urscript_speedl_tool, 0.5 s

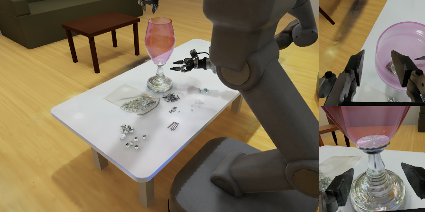R 73 592 1204, -94 20 26, 27 0 96, 75. L -51 295 1202, 1 69 73, 94 24 -24, 41. Camera 734, 0 59 81, 100 1 0

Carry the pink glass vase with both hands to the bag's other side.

speedl(in_tool([-0.008, -0.006, 0.101, 0.00, 0.01, 0.00]), a=5) # right
rq_move(65) # right
speedl(in_tool([-0.039, 0.004, 0.089, -0.01, 0.00, 0.00]), a=5) # left
rq_move(150) # left
